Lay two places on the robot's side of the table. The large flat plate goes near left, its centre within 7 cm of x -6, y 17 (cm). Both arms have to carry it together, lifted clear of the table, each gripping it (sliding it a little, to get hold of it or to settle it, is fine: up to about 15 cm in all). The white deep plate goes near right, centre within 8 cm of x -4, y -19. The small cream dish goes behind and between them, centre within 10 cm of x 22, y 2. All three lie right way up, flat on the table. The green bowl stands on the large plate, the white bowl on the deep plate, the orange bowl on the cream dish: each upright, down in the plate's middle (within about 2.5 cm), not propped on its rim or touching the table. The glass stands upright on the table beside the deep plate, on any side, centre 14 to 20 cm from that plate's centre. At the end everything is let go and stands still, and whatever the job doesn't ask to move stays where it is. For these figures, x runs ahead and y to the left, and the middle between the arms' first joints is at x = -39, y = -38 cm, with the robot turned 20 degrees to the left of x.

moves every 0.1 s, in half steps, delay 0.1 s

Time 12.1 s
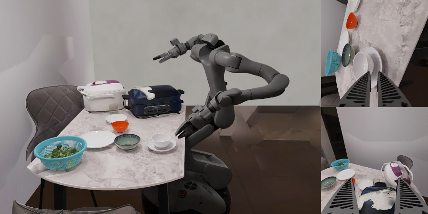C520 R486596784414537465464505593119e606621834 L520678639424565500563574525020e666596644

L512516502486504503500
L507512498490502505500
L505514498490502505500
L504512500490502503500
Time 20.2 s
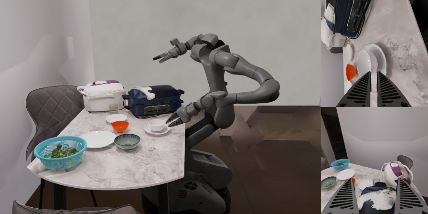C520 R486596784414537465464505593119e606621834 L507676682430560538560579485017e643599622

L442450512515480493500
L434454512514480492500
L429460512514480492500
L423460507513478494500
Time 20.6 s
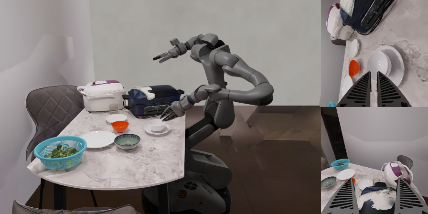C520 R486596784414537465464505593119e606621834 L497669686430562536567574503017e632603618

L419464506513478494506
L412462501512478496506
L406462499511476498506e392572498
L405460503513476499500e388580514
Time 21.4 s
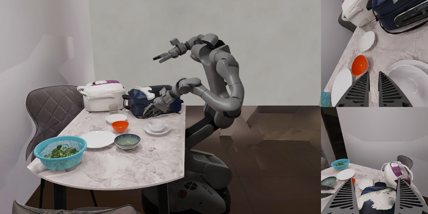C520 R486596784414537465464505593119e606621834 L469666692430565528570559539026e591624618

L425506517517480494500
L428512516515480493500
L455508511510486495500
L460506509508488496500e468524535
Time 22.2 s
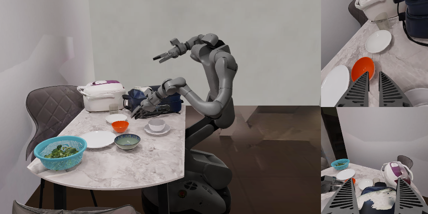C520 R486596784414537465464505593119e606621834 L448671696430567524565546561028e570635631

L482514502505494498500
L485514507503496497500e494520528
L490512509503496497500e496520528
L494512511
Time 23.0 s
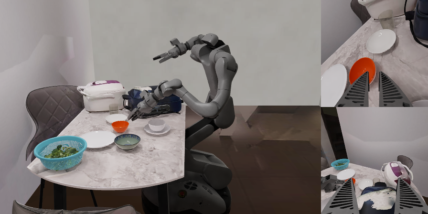C520 R486596784414537465464505593119e606621834 L443675696430568523563542566028e568638638

L495506502e502514518
L499502504e503512516
L504504508
L501504503
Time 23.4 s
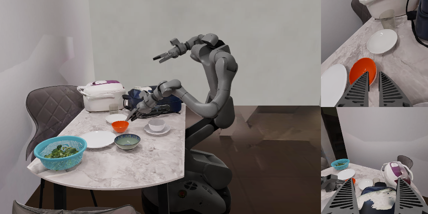C520 R486596784414537465464505593119e606621834 L442675696430568523562542566028e568640640

L501502503
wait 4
L492510504503498499500
L485520507
L477528511
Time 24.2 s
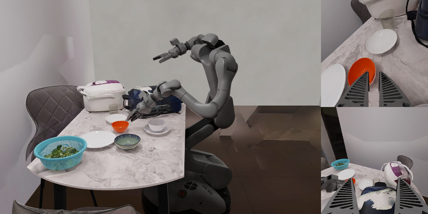C520 R486596784414537465464505593119e606621834 L441677697430568523562541567028e567641641

L474530514
L474530514e494516532
L474528512e494514532
L484522513
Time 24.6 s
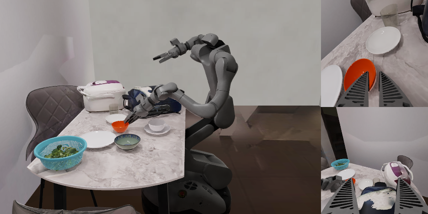C520 R486596784414537465464505593119e606621834 L436683699430568523562541567028e566643645

L489512507
L493504502499498502471
L496500500500498500471
L497500501500500500490
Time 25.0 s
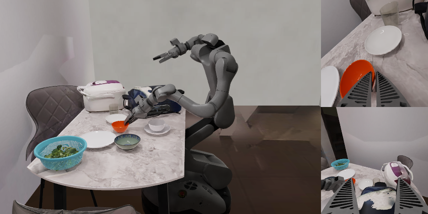C520 R486596784414537465464505593119e606621834 L434685700430568523562541567007e565644648

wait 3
L499492502
L499482504
L495466509
L490452509
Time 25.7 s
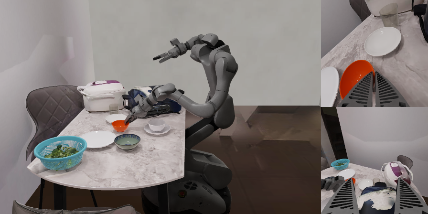C520 R486596784414537465464505593119e606621834 L434683701431568523562540567004e564643648

L488450508
L489456507
L493474502e490498509
L496488500e498504510
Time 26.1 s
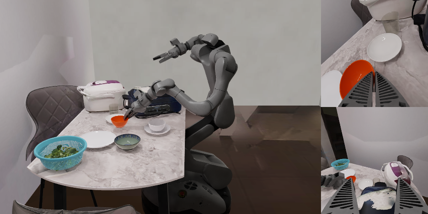C520 R486596784414537465464505593119e606621834 L433676702431568523562541567004e559640648

L500498504
L500500504
hold
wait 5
L498490510500504500496
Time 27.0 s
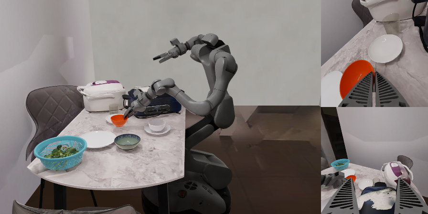C520 R486596784414537465464505593119e606621834 L433675703430568523562541567004e559640649

L496478522500510500496
L489468541500518500496
L484468554499526502496
L481472561499532502496
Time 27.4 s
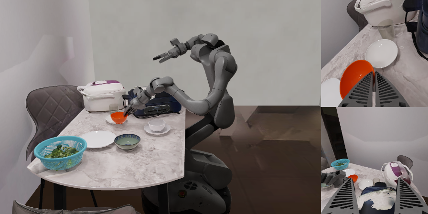C520 R486596784414537465464505593119e606621834 L432672709433568530568540561004e556638648

L480480565499534502496
L477490566499536502496
L479500567500536500496e456454486
L479514561500534500496e457452488
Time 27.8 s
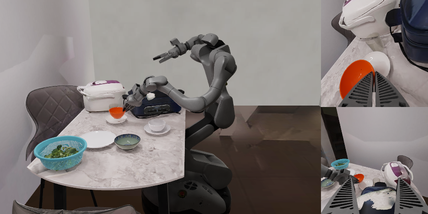C520 R486596784414537465464505593119e606621834 L430670724443568546581540542004e549632647

L473518539499528504496
L480514525499518502496
L489518519499514502496
L491522514499512502496
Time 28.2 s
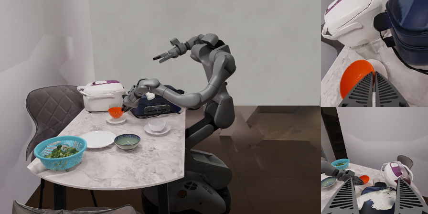C520 R486596784414537465464505593119e606621834 L427674733452568555587540527004e543626647

L491524512502510501496e484480496
L492516510502508501496e485478494
L491508497
L493506497499502502496
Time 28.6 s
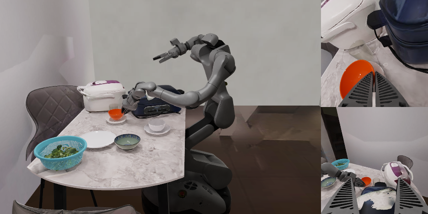C520 R486596784414537465464505593119e606621834 L427679736456568559589540521004e540623647

L496510499
L496510499500502500496
L496508500
L496506500
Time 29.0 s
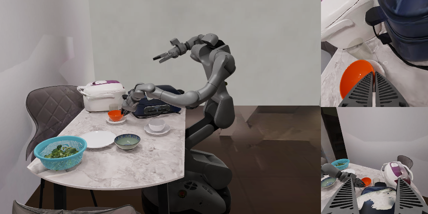C520 R486596784414537465464505593119e606621834 L427681735457568559589541519004e540623647

L497506501502502501496
L497504501
L497500501500500500518
L497498501500500500518
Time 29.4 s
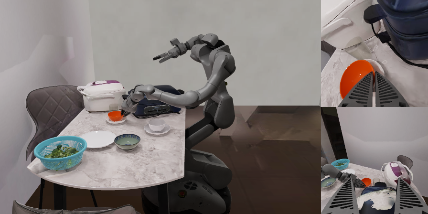C520 R486596784414537465464505593119e606621834 L427683736457568560590540518005e540623647

L496498499500500500515
L496498499
hold
hold
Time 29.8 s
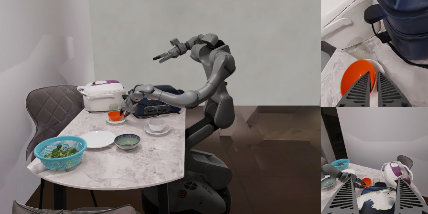C520 R486596784414537465464505593119e606621834 L426683736457568559590541518021e539622647

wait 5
L506488489
L513478481
L521468465500496500500
L527464457
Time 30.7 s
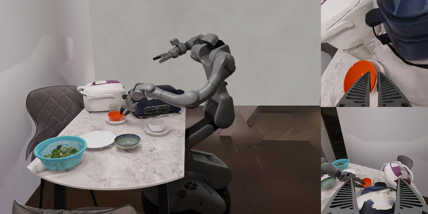C520 R486596784414537465464505593119e606621834 L428679734457568560589541518021e541622645

L531470445500490500500
L532480437497484501500
L536492432497482501500e553506449
L535496430497482501500e553502449
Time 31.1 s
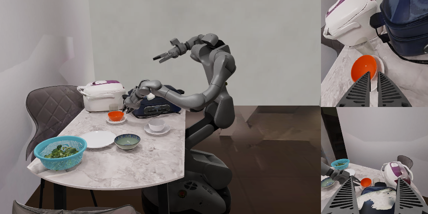C520 R486596784414537465464505593119e606621834 L433672724452567556587542525021e549625637

L531500422496480500500
L532502426497478501500
L533504429497478503500
L535508430497478503500
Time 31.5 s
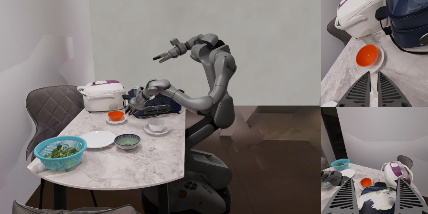C520 R486596784414537465464505593119e606621834 L438670710443567548582544536021e559626630

L535508430497476501500
L535510430497476501500
L534510432497476501500
L535512430497476501500
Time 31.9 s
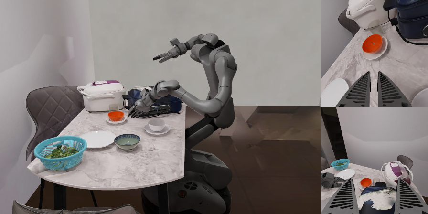C520 R486596784414537465464505593119e606621834 L444670697435566537575546548021e571629626

L535512430497476503506
L534512432497476503506
L536514432497476501505
L534514432497478501500
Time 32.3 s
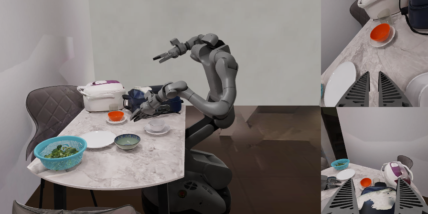C520 R486596784414537465464505593119e606621834 L449671683428565525564549559026e581632625

L532514431497478501500
L532514431497478501500
L532514431497478501500
L532516433497480501500
